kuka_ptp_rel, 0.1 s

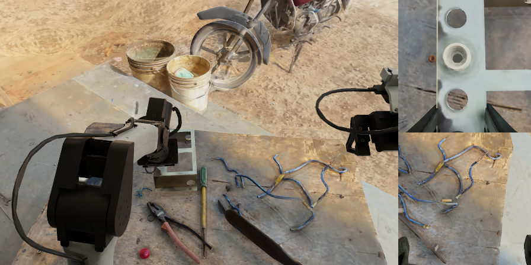R joints -14 76 97 -83 -7 -10, 274 -278 323, 49 0 -87, -3 -100 -2, 98. L joints -12 118 85 -27 -6 -11, 493 141 76, 51 -1 -86, 0 -100 1, 36. Camera -117 72 737, 73 -5 -68, -6 -100 0

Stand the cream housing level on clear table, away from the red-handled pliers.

L: PTP_REL {A1 -0.04, A2 0.21, A3 -0.16, A4 0.26, A5 -0.02, A6 -0.04}
L: GRIP(0.5)
